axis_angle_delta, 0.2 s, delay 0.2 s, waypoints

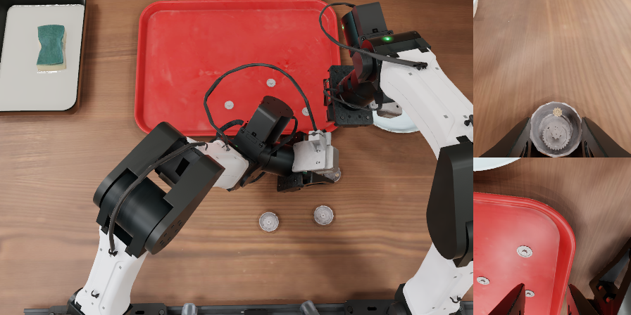R 363 -143 79, 7 22 -97, -100 -5 -8, 29. L 267 -142 13, -10 -86 -50, -99 10 1, 35. Camera 17 29 913, 30 0 -95, -2 -100 0

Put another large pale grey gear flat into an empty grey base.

right position: 3.2 3.1 -2.8; rotation: -0.93 0.09 0.37 9.9; gripper: 3.0
left position: 0.0 0.0 0.2; rotation: 0.22 -0.23 0.95 0.5; gripper: 6.5
